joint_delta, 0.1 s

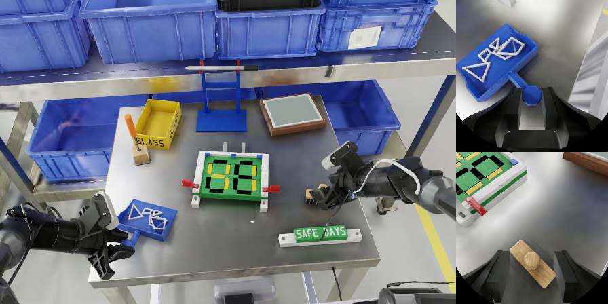R joints -5 71 -29 56 31 -85, 285 -224 59, 53 38 -75, 59 -81 1, 49. L joints 18 66 -23 -46 55 113, 188 217 35, 26 -54 -80, -91 -41 -2, 24. Camera -196 19 736, 67 -4 -75, -7 -100 -2

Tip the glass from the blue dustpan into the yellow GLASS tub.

R479452471424548578498 L509459463519549461476
